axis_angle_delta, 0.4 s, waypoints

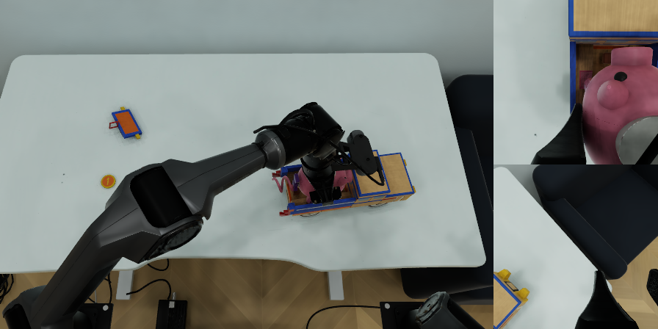R 191 -486 275, 43 -40 -81, -64 -76 3, 42. L 279 -151 142, 3 -25 -97, -99 -15 0, 76. Camera -3 6 854, 40 -1 -92, 0 -100 1

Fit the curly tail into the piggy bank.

right position: 0.0 0.0 0.0; rotation: 0.22 0.22 0.95 0.1; gripper: 4.3
left position: -0.1 0.4 -1.0; rotation: 0.94 0.24 0.25 1.4; gripper: 3.4
